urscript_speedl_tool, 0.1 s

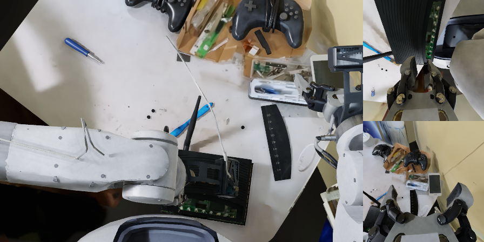R 270 772 271, -3 55 83, 100 0 4, 126. L 0 907 73, 19 98 -6, -6 -5 -100, 26. Camera 986, 0 97 23, 100 0 0

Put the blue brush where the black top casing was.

speedl(in_tool([0.000, 0.000, 0.000, 0.00, 0.00, 0.00]), a=5) # right
rq_move(0) # right
speedl(in_tool([-0.010, -0.029, -0.018, 0.02, 0.09, -0.07]), a=5) # left
rq_move(201) # left
